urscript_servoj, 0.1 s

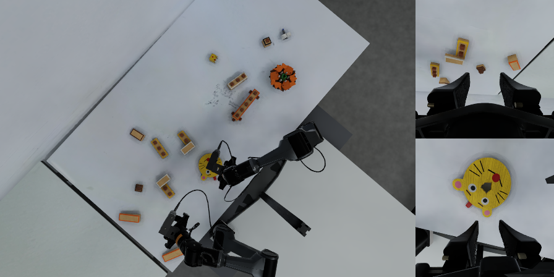R joints 67 114 -89 -4 68 52, 165 71 62, -1 1 -100, 31 -95 -1, 42. L joints 30 49 -40 -15 53 26, 211 369 162, 53 11 -84, -18 98 1, 50. Camera 284 52 1340, 3 -3 -100, -75 -66 0
servoj([1.1639, 1.9894, -1.5604, -0.0688, 1.1826, 0.9093]) # right
rq_move(147) # right
servoj([0.5186, 0.8523, -0.7053, -0.2595, 0.9300, 0.4594]) # left
rq_move(128) # left

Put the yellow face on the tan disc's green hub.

servoj([1.1656, 1.9971, -1.5571, -0.0837, 1.1860, 0.9110]) # right
rq_move(143) # right
servoj([0.5203, 0.8408, -0.7086, -0.2710, 0.9245, 0.4535]) # left
rq_move(127) # left
